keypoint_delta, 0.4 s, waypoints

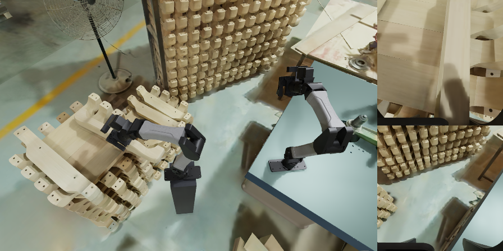R 536 876 775, -4 67 74, 100 -1 7, 74. L -326 953 502, -62 75 23, 35 0 94, 63. Camera 1109, 1 84 54, 100 -1 0

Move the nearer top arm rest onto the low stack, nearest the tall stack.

R500500500500501500500501500 L449492517496492508491492501
